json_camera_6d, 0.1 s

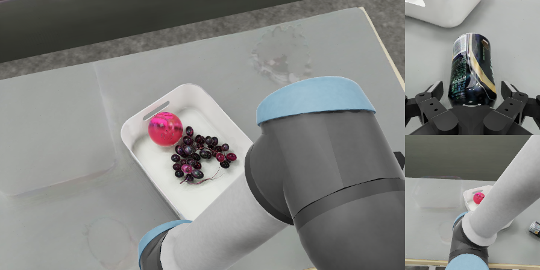R 295 121 1085, -63 5 77, 45 -79 41, 85. Camera 1050, 0 -46 -89
{"arm": {"position": [0.295, 0.121, 1.085], "rotation": [-0.636, -0.605, -0.479, 0.446, -0.795, 0.412], "gripper": 0.085}}

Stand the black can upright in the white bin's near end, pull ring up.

{"arm": {"position": [0.293, 0.121, 1.086], "rotation": [-0.634, -0.606, -0.481, 0.445, -0.794, 0.415], "gripper": 0.085}}
